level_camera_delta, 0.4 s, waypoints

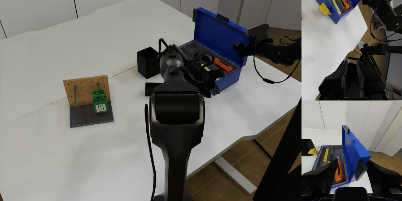R 364 613 990, -33 31 89, 91 -14 39, 71. L 190 592 674, 63 73 25, 77 -62 -14, 23. Camera 803, 0 68 73, 100 0 0

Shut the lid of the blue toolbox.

R444531435528462436499 L499500500500501500501
